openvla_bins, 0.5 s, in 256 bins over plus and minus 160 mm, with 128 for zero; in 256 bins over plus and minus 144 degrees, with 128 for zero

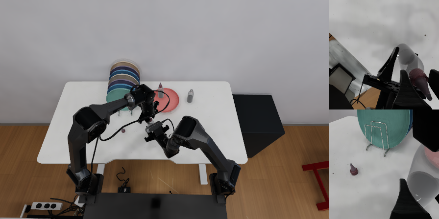R -76 97 1008, -49 -43 75, 84 -47 28, 38. L -78 50 937, 1 54 84, 61 -67 42, 34. Camera 1011, -1 -53 -85

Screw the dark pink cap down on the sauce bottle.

128 128 128 128 128 128 0 128 128 128 128 128 128 23
